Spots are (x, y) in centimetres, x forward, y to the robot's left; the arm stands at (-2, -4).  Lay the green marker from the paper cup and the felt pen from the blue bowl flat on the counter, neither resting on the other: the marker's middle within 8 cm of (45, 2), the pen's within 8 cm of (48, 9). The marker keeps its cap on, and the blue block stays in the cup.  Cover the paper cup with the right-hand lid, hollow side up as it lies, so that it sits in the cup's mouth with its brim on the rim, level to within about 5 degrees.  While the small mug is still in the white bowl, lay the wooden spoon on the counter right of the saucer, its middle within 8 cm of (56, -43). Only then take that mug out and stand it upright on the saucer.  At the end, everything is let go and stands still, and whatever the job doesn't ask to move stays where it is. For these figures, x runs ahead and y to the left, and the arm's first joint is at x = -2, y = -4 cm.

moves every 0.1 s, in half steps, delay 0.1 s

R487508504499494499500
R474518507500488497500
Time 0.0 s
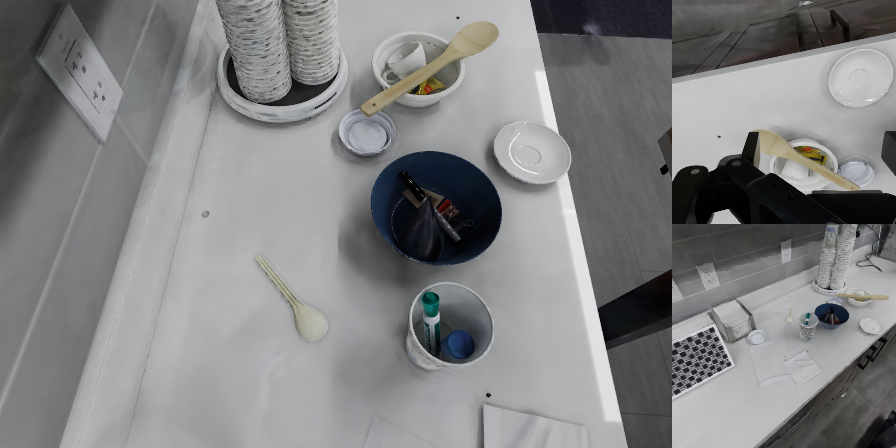C563 R605567375481598510472505404088e724494314

R448534514500476494500
R422546522499466493500
R394564531499454490500
R371576539499444487500
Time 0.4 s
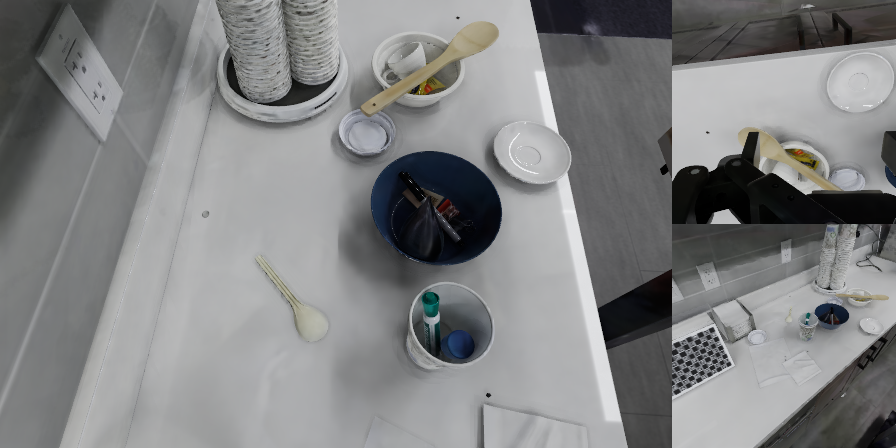C563 R600572376483598509484506401088e717492317

R353586546499438484460
R343592550499436484460
R339594554501434483460
R337594558502432482460
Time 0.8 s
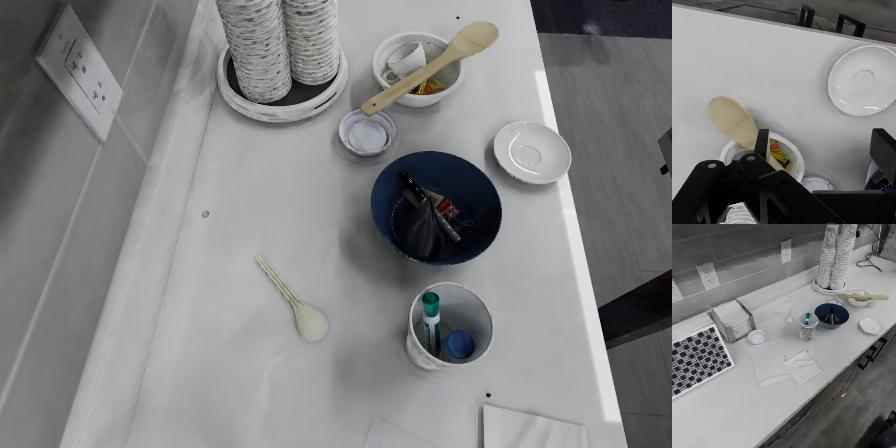C563 R582585379487599502515504401070e694488325

R340590558504434483467
R341588557502436485476
R362578550502442485487
R379566542501450486500
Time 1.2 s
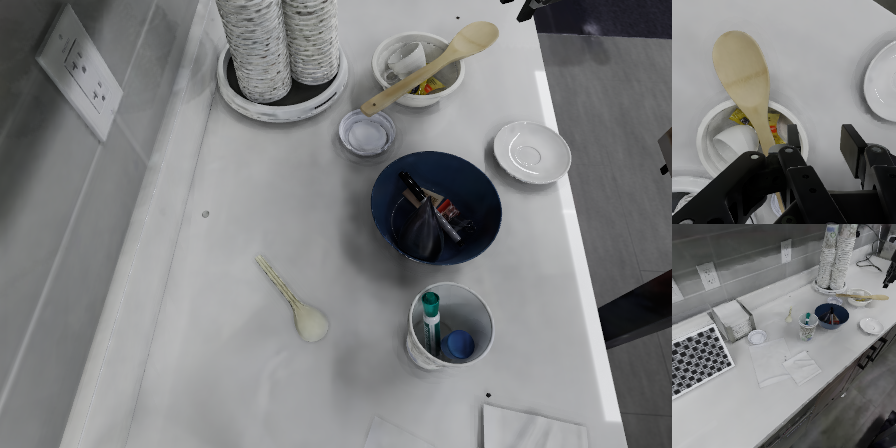C563 R562599386494600500546503411033e665493328

R408546532501462489500
R429530526498472491500
R455512519497482494500
R474500513497490497500
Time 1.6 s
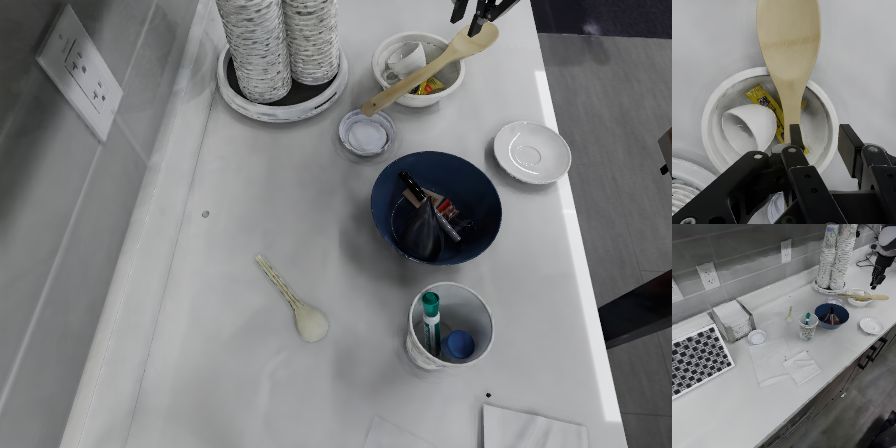C563 R549608390500600502562501422032e648502330

R485494508496494498500
R491492502494496500500
R493492501
R494494500
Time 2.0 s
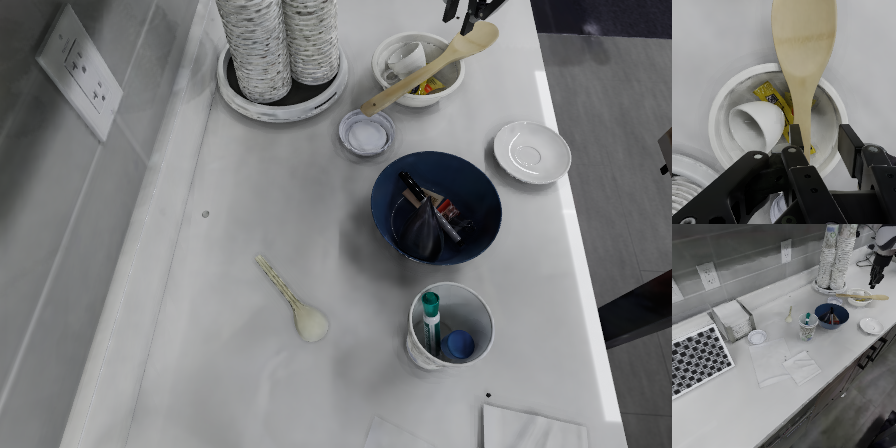C563 R547608391500600501564501423032e645504331

R494496500
R496500501
hold
hold
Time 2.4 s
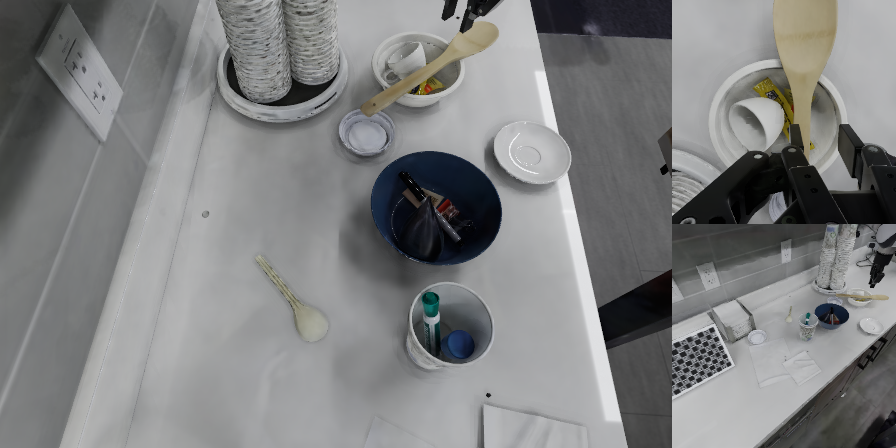C563 R547607391500600500565499424032e645505332

hold
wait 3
R500518500
R496538501
R494566503
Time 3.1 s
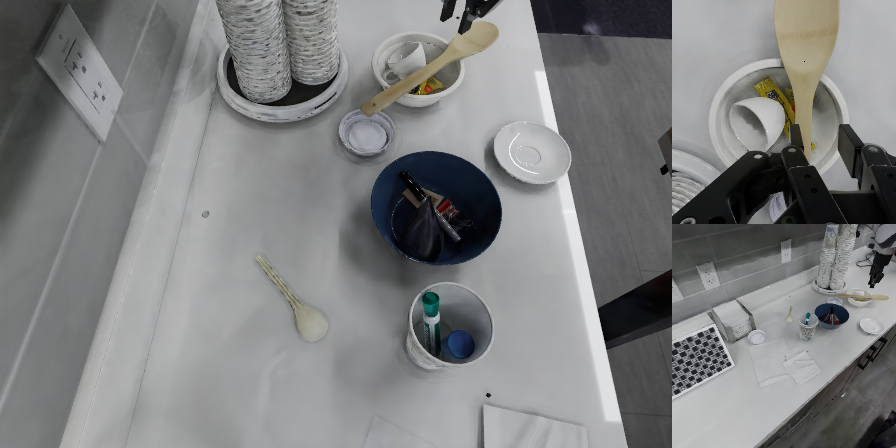C563 R546608391501600499565499424032e644505332

R490588504
R490590507
R493586507
R496566504
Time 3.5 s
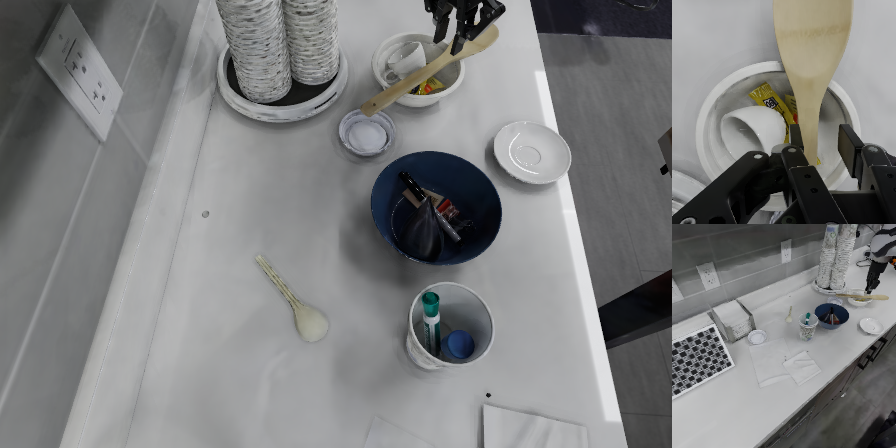C563 R546619391502600498565497424032e640509333

R498548504504500504500
R500526503504500504500
R501512501504500504500
R500504500503500506500
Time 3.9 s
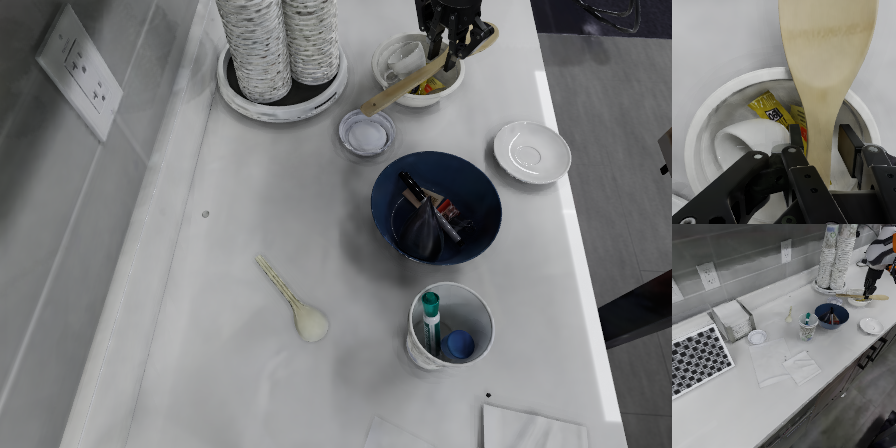C563 R545626391503600499565497424032e637512334

R500502500503500506500
hold
hold
R504502499503500503468
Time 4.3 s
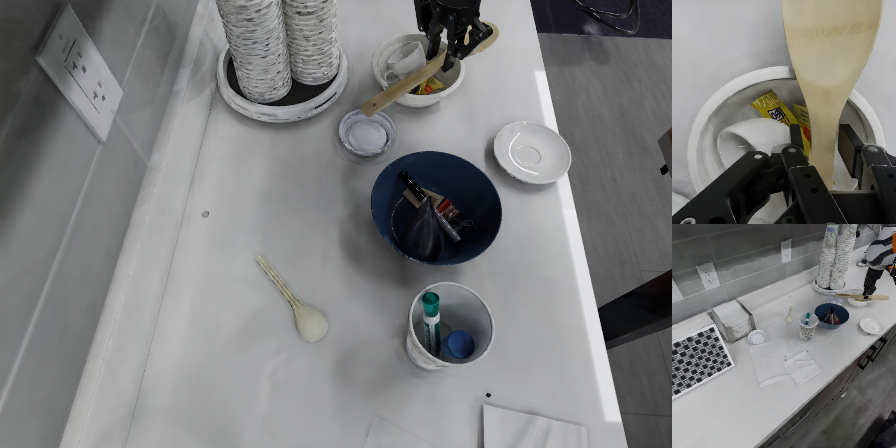C563 R545627392502600499565498424032e637512334

R506500497501500501468
R506496495501500501470
R506494495500500500477
R504494496500500500477
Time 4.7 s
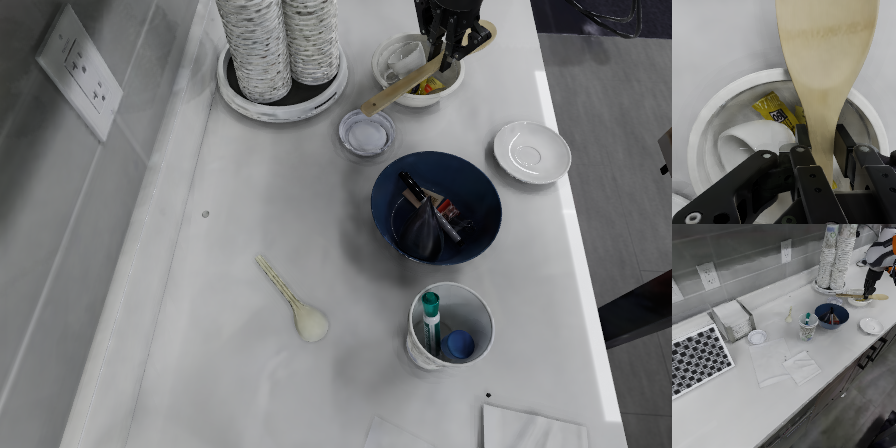C563 R545627392500600500565500424023e637512334

R503494497500500500477
R500496500
hold
hold
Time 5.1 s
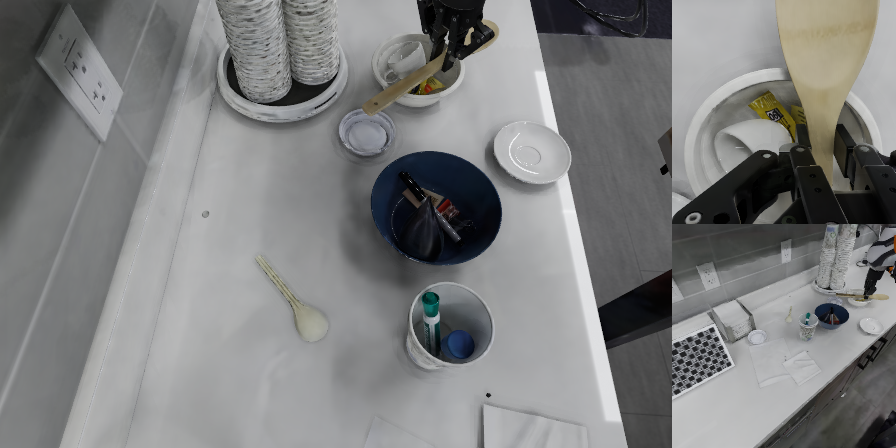C563 R545627391500600500565500424023e638511333

hold
R500486500
R500472500
R500448500
R501430501
R506430500
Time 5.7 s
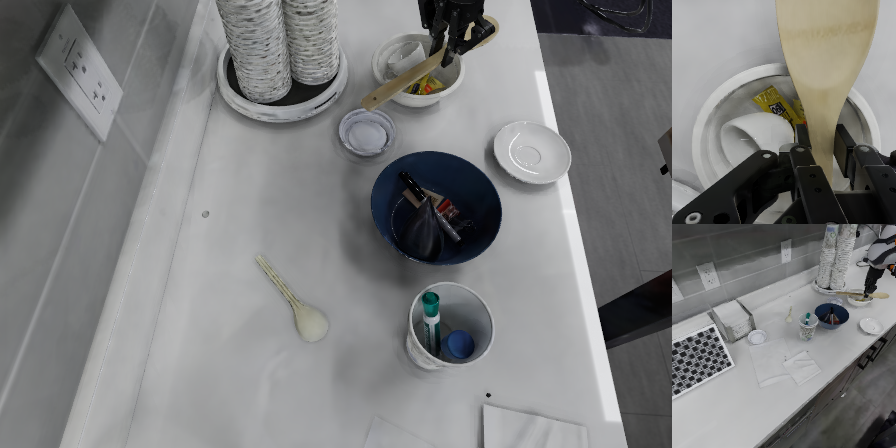C563 R545623391499600500565501424023e639510333

R506438500
R506460503
R505480506500502494490
R504492507502502493490
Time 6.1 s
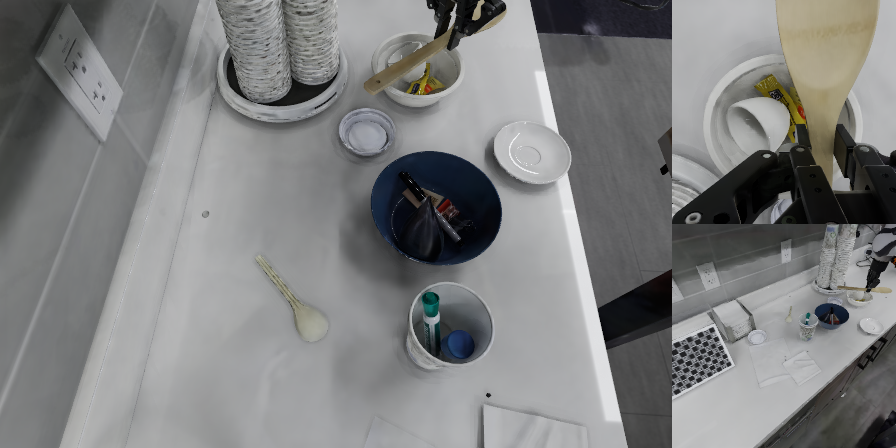C563 R545615390497600499566501424023e643506333

R504498507502502493490
R504498507502502493490
R502498509502504493490
R500498508502504496490
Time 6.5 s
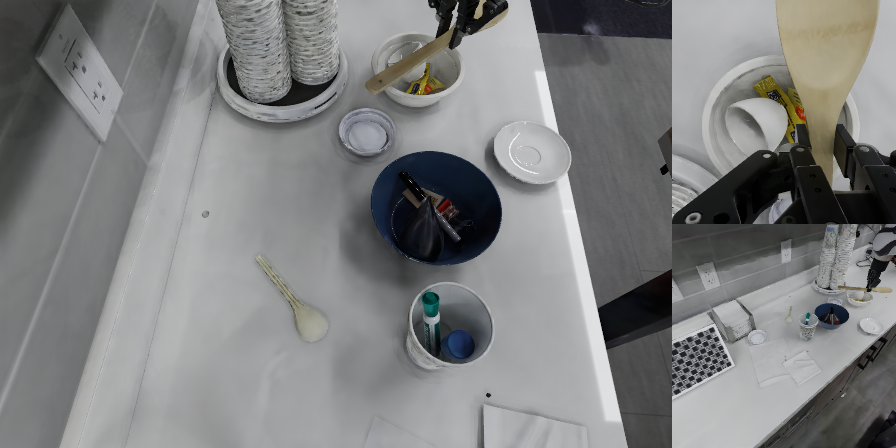C563 R545614390498600499566500425023e643506333

R495500507
R494502505
R494506503
R496506501
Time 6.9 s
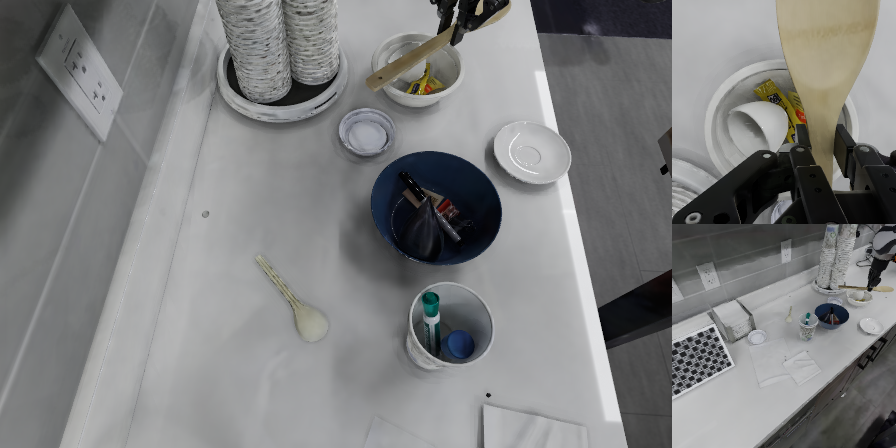C563 R546614391500600500565500424023e642506333

R499504501
hold
hold
hold
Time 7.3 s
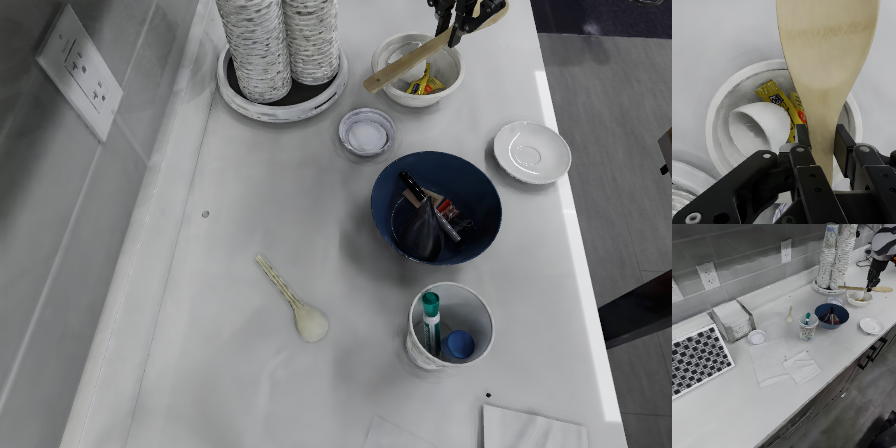C563 R545614391500600500564500424023e642507333

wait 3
R508498515500508500490
R514498530500514500490
R528498564500528500490
R539500591499540499490
R550502624497552500490
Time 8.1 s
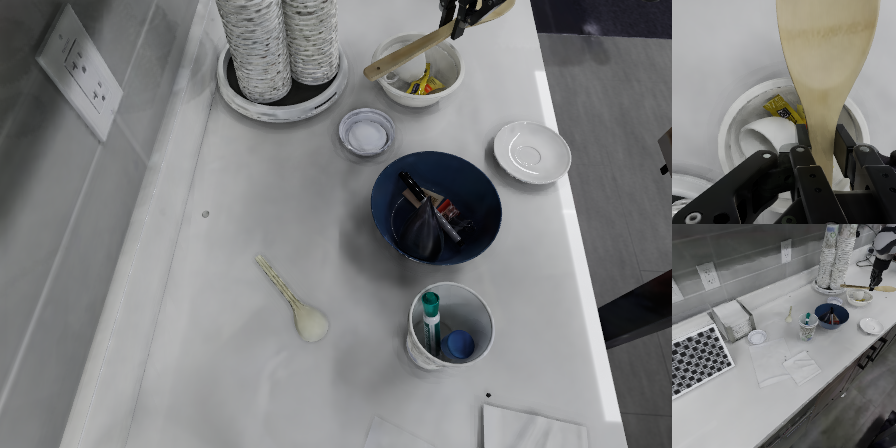C563 R548614397501600501558501418023e642507334

R558504647496558501490
R552538644497550503490
R543570631497542503490
R522602588497526503490
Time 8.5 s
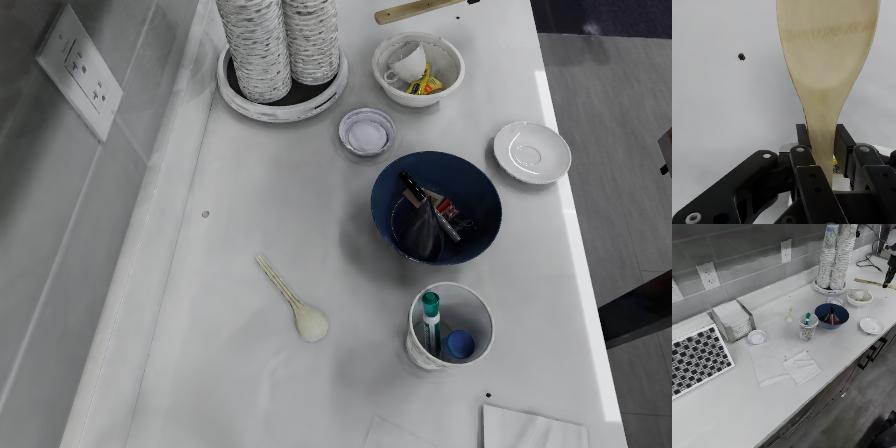C563 R560615421502600501532501405023e641511341

R503620557497514503490
R486612529498506504490
R478598512500502506490
R477572507498500507490
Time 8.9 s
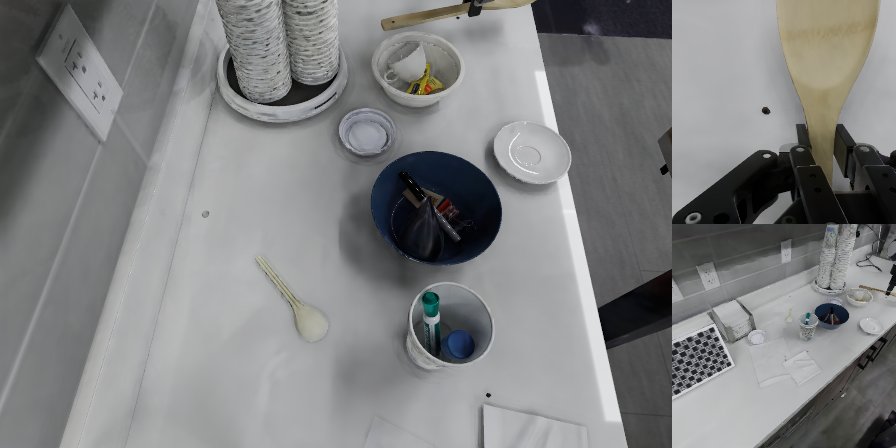C563 R563630427504600500526499403023e637517346

R481552506498500507490
R483530508500500508490
R485516511498500510490
R485508508498500510490
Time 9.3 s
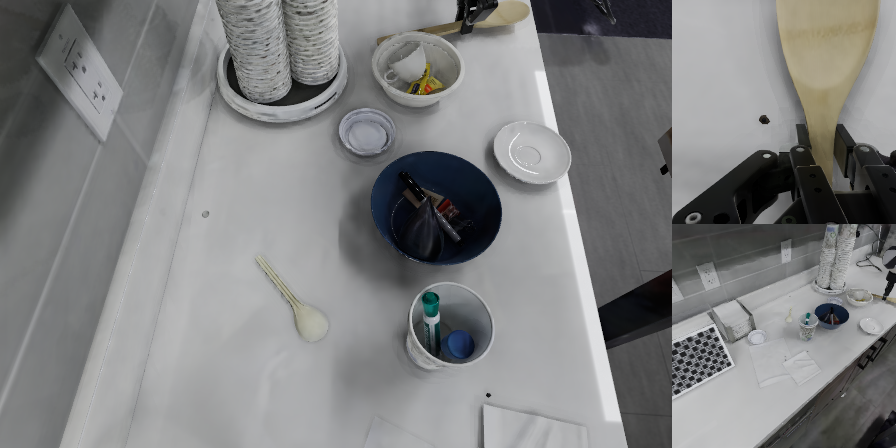C563 R562637427504600501526500404023e634521347

R487506506497500508490
R488506505497500508514
R488508505497500508514
R491508505498500507514
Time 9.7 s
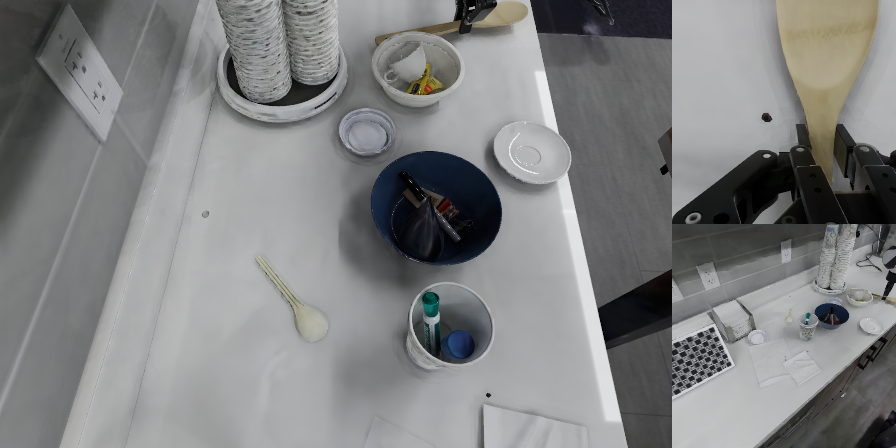C563 R561637427503600500526500403026e634521347

R496506504498500504507
R497504503
hold
hold
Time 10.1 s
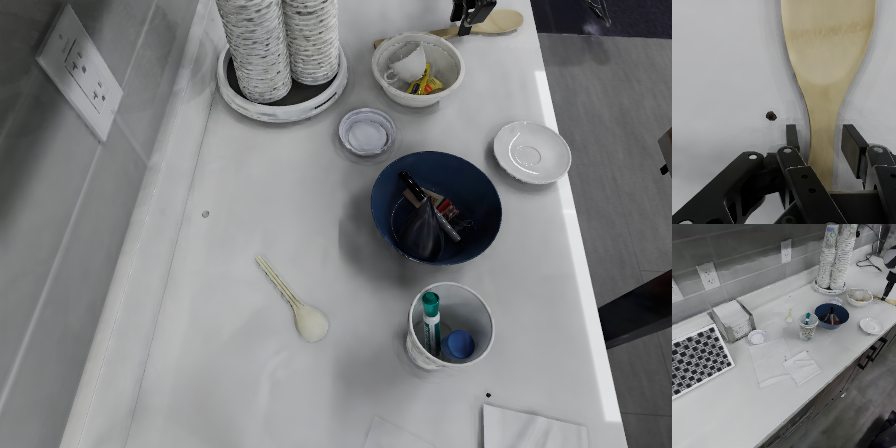C563 R561638428500600499525499403037e634521348

hold
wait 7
R501480499
R500462497
R496432474500510500500
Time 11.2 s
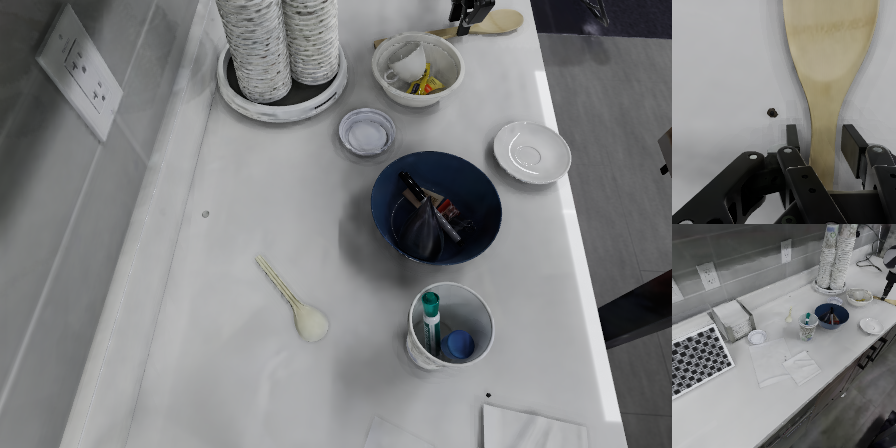C563 R560638428500600500526500403037e634521348

R495406450497520500500
R491388406494540500500
R485380370492554500500
R484392339490562501500
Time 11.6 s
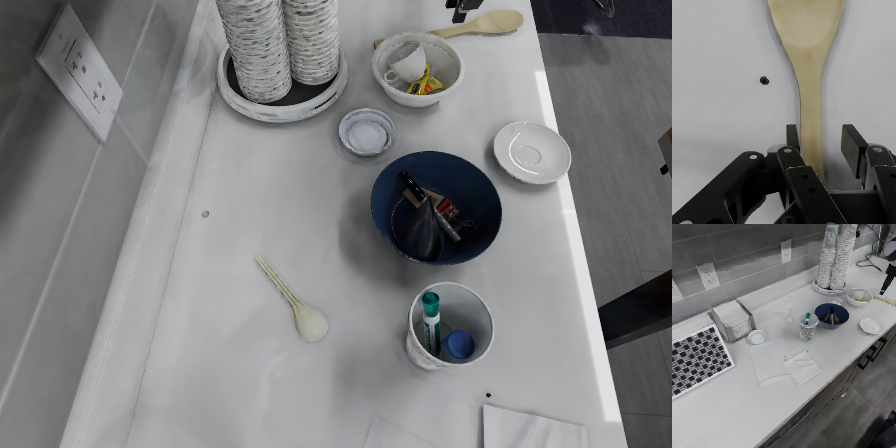C563 R555627423497600499515500401037e636517345

R489406324489566499500
R494432314487564498489
R498452313487562498489
R500474314489558497491
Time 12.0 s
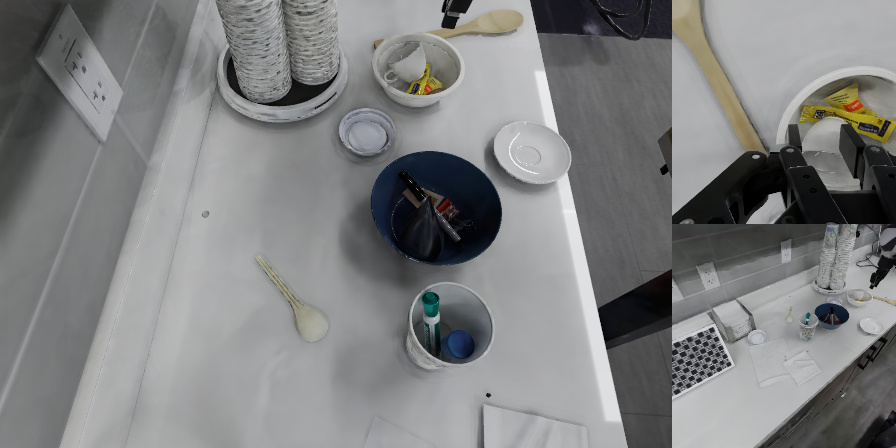C563 R546613399493600496484494401030e641508334

R497486317489554497500
R492494321490552498500
R486498324492552500500
R484498324492552500500
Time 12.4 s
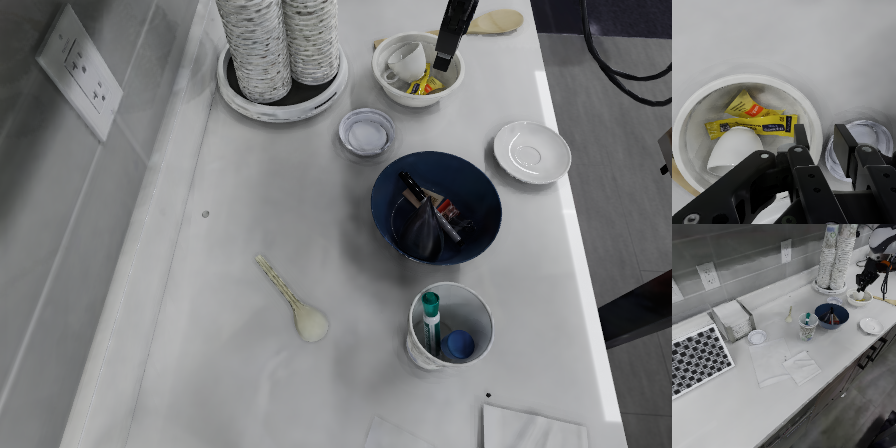C563 R540611372492599491459489409025e645503326

R482496325492552500500
R485494343492548500500
R492494362492544500500
R501494400493534501500
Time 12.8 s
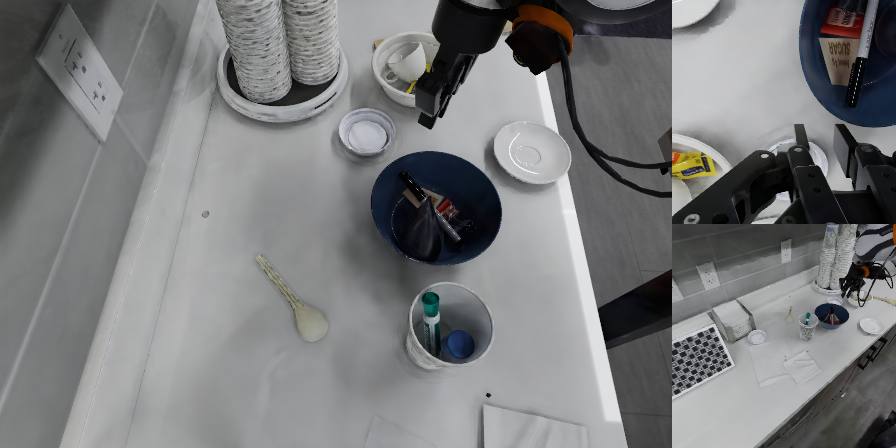C563 R533612346490599490439485422025e646502319

R508496428494526500500
R515496460497518500500
R521494478497512500500
R522494488497508500500
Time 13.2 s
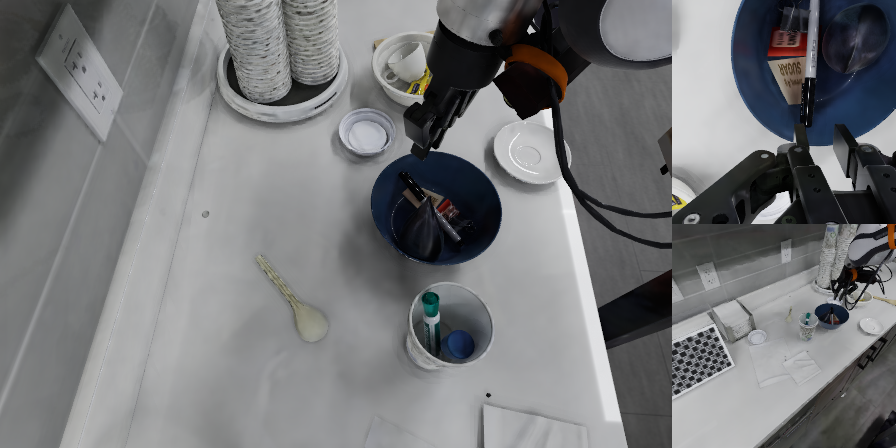C563 R531612336488599489431484429025e646502316

R523494490497506500500
R523494490497506500500
R525496491499506499500
R522496491
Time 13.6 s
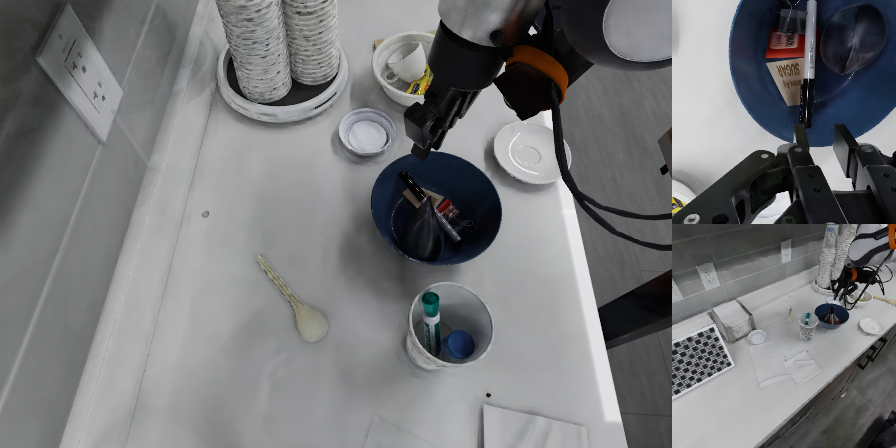C563 R531611335488599489430483431025e647501316

R515496492
R509496495
hold
hold
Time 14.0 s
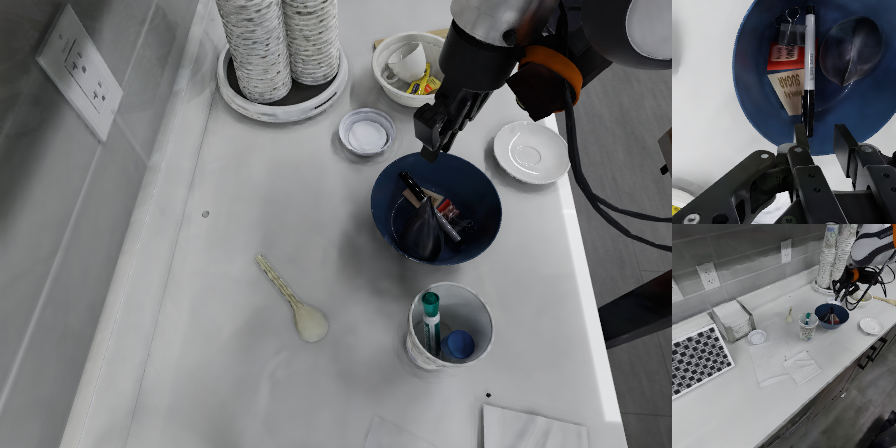C563 R534611334488598488429483432025e649500316

R498502507
R498502507
R497502506
R496502504
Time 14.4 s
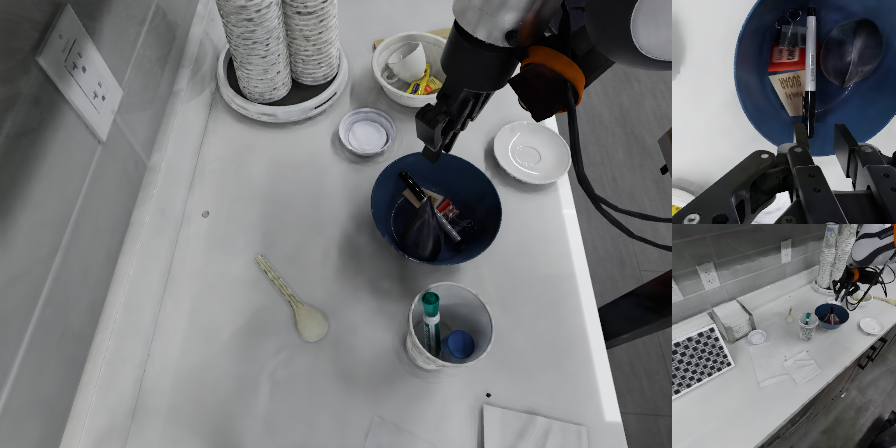C563 R534611334488599488429483432025e649500316

R496502504
R496502501
R496502501
R496502501
R496502501
R493518498
R490532495
R486556491
R482574486
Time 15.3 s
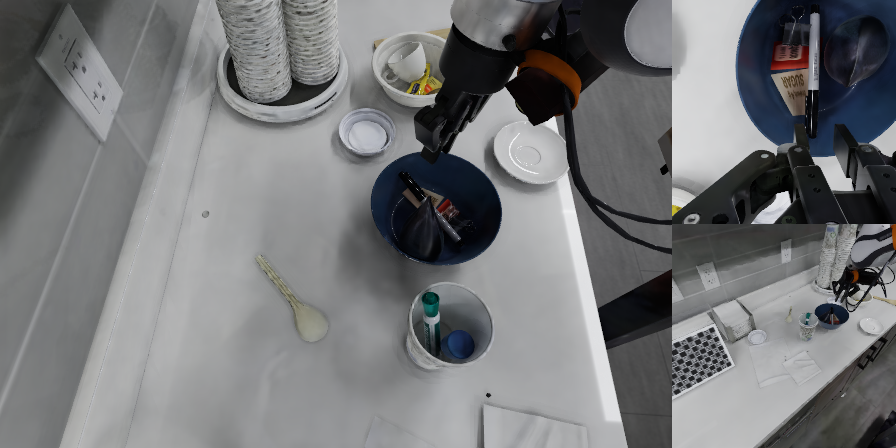C563 R534613334488599489429484431025e648500316

R482582484
R482582484
R484568485
R485554489494498503500
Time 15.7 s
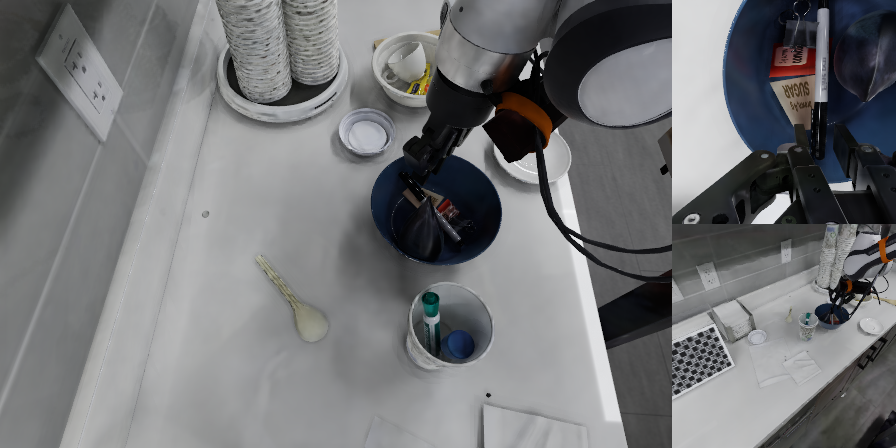C563 R533624333489599491428486432025e643504314

R486538491494498503500
R486528494493498504500
R486516494493498504500
R488510495493496504500
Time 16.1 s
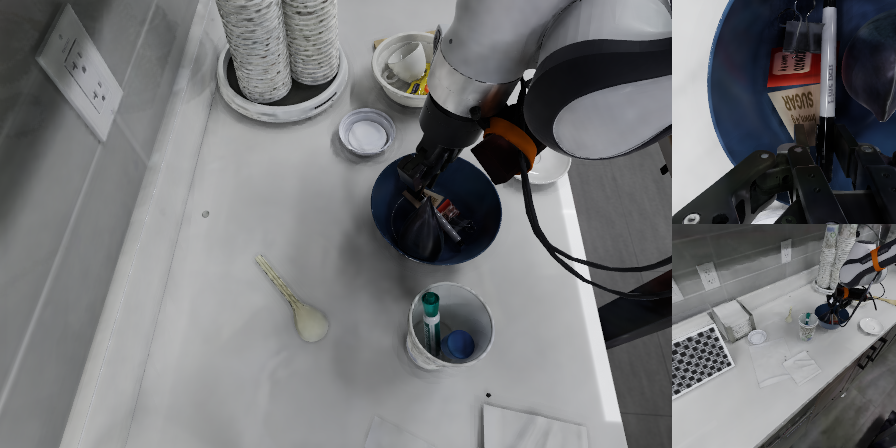C563 R532630332489599492428486432025e640507313

R489504497494496503500
R490502495494496503500
R492502497494496503500
R492502497494496503500
